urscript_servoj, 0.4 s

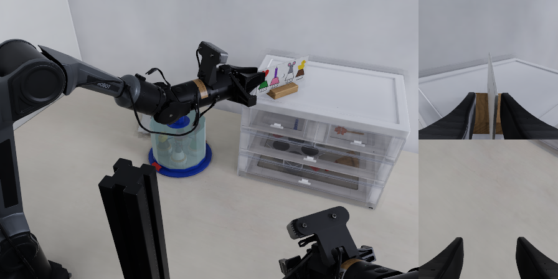R joints 33 41 -13 6 21 -7, 153 -153 150, 52 49 -70, 68 -73 -1, 45. L joints -29 106 -61 18 -41 -14, 468 24 293, 80 -60 1, -60 -80 1, 20. Camera -199 -140 657, 72 30 -62, 38 -93 0
servoj([0.5815, 0.7148, -0.2272, 0.0961, 0.3733, -0.1192]) # right
rq_move(139) # right
servoj([-0.5089, 1.8505, -1.0733, 0.3099, -0.7222, -0.2372]) # left
rq_move(203) # left

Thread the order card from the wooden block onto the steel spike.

rq_move(138) # right
servoj([-0.5177, 1.8502, -1.0883, 0.2955, -0.7025, -0.2231]) # left
rq_move(204) # left
